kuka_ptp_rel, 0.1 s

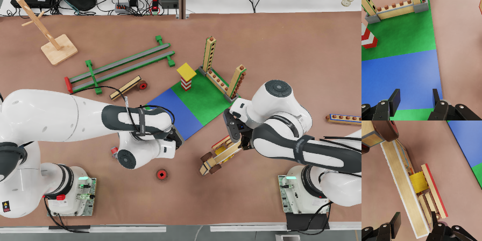R joints 37 -29 22 -163 28 133 -63, 151 -217 164, -11 10 -99, 97 23 -9, 52. L joints -77 8 10 -143 112 163 -117, 208 46 100, 47 -41 -78, -80 -56 -19, 53. Camera -87 15 1036, 35 1 -94, -1 -100 -1

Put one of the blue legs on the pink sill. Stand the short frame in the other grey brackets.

R: PTP_REL {A1 -0.97, A2 0.26, A3 -0.31, A4 -0.12, A5 0.07, A6 -0.18, A7 0.94}
R: GRIP(52.8)
L: PTP_REL {A1 0.67, A2 -0.11, A3 0.93, A4 -0.11, A5 -1.26, A6 0.67, A7 2.66}
L: GRIP(53.1)
